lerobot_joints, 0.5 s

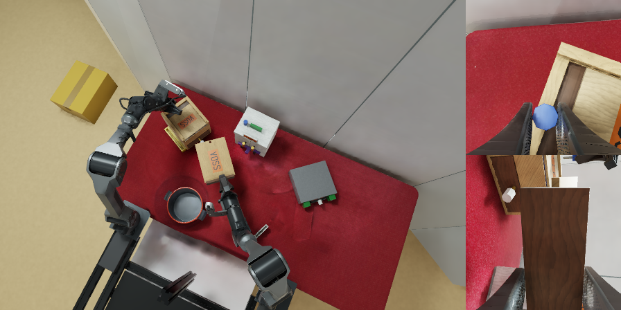R joints 58 107 -31 15 -59 -96, 279 33 159, 70 68 -20, 17 12 98, 38. L joints 13 110 -82 -17 36 28, 484 361 165, 53 -5 -85, -10 -99 -1, 16. Camera 99 -110 1290, 24 13 -96, 42 -91 -1
{"right_j1.pos": 57.9, "right_j2.pos": 107.0, "right_j3.pos": -30.9, "right_j4.pos": 15.0, "right_j5.pos": -59.4, "right_j6.pos": -95.6, "right_grip.pos": 38, "left_j1.pos": 13.0, "left_j2.pos": 110.1, "left_j3.pos": -81.9, "left_j4.pos": -17.0, "left_j5.pos": 36.2, "left_j6.pos": 27.9, "left_grip.pos": 16}

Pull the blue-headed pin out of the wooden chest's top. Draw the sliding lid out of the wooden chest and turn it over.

{"right_j1.pos": 57.3, "right_j2.pos": 107.0, "right_j3.pos": -30.7, "right_j4.pos": 13.7, "right_j5.pos": -59.6, "right_j6.pos": -44.5, "right_grip.pos": 27, "left_j1.pos": 12.9, "left_j2.pos": 111.2, "left_j3.pos": -80.3, "left_j4.pos": -17.9, "left_j5.pos": 33.7, "left_j6.pos": 28.9, "left_grip.pos": 4}
